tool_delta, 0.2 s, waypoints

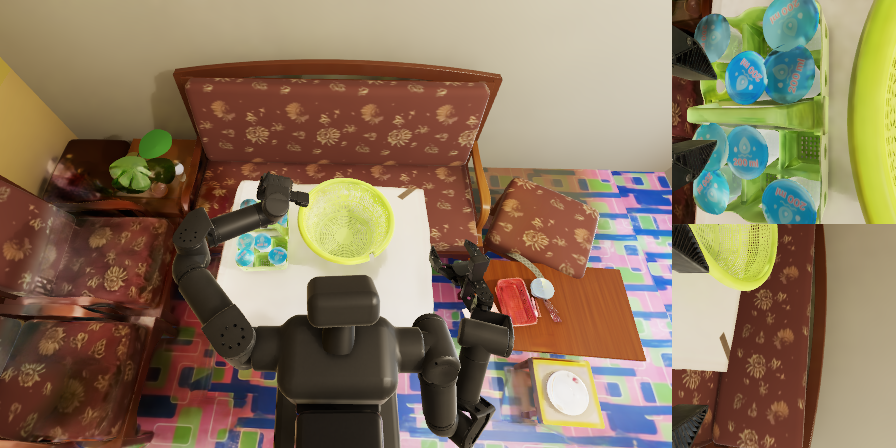R 363 1054 479, -19 30 93, 98 1 20, 108. L -270 1165 620, -34 94 -1, 4 0 -100, 57. Camera 1333, 0 89 46, 100 0 0

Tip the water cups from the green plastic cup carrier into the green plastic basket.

L500501510500499500499
